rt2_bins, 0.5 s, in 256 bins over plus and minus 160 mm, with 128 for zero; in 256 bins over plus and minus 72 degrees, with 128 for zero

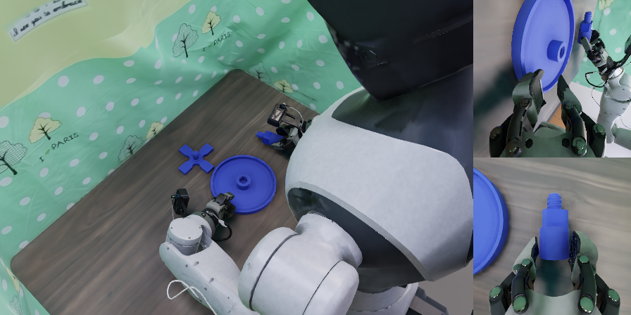R 333 -252 33, 68 16 -71, 23 -97 0, 46. L 310 20 59, 15 -84 -53, 10 -52 85, 17. Camera -23 390 1015, 35 -43 -83, -77 -63 0

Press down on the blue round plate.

0 126 146 160 118 146 169 254 128 128 128 128 128 128 221
